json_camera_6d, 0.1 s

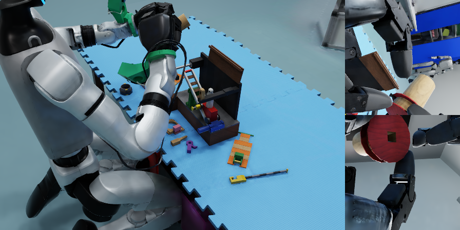R -20 -210 871, 39 -30 87, -51 -86 -6, 48, tips 3 57 128, 0 114 121, -42 46 51. L -30 -248 909, 36 47 -80, -79 62 1, 25, tips -5 -72 128, -6 -104 123, -46 -48 60. Camera 655, 0 -79 -62
{"right": {"position": [-0.020, -0.210, 0.871], "rotation": [-0.762, 0.421, 0.493, -0.514, -0.855, -0.063], "gripper": 0.048, "thumb": [0.003, 0.057, 0.128], "index": [0.000, 0.114, 0.121], "middle": [-0.042, 0.046, 0.051]}, "left": {"position": [-0.030, -0.248, 0.909], "rotation": [-0.500, -0.630, -0.594, -0.788, 0.616, 0.010], "gripper": 0.025, "thumb": [-0.005, -0.072, 0.128], "index": [-0.006, -0.104, 0.123], "middle": [-0.046, -0.048, 0.060]}}

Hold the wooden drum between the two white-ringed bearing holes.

{"right": {"position": [-0.016, -0.215, 0.865], "rotation": [-0.757, 0.405, 0.513, -0.510, -0.856, -0.078], "gripper": 0.000, "thumb": [0.003, 0.057, 0.128], "index": [0.000, 0.114, 0.121], "middle": [-0.042, 0.046, 0.051]}, "left": {"position": [-0.030, -0.248, 0.909], "rotation": [-0.501, -0.630, -0.594, -0.788, 0.616, 0.011], "gripper": 0.032, "thumb": [-0.005, -0.072, 0.128], "index": [-0.006, -0.103, 0.123], "middle": [-0.046, -0.048, 0.060]}}
